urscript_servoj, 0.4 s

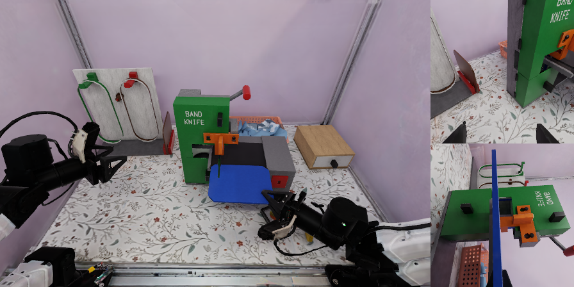R joints 68 63 6 53 17 -88, 170 -129 174, 65 76 -2, 2 1 100, 5. L joints -4 36 32 -15 32 10, 252 292 252, 76 -59 -26, -62 -79 -1, 67. Camera -174 6 647, 77 1 -64, 0 -100 -1
servoj([1.1839, 1.0972, 0.1093, 0.9334, 0.2939, -1.5322]) # right
rq_move(242) # right
servoj([-0.0656, 0.6242, 0.5641, -0.2681, 0.5572, 0.1730]) # left
rq_move(75) # left

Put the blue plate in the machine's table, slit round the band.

servoj([1.1809, 1.2101, 0.0793, 1.0877, 0.3007, -1.5371]) # right
rq_move(255) # right
rq_move(77) # left
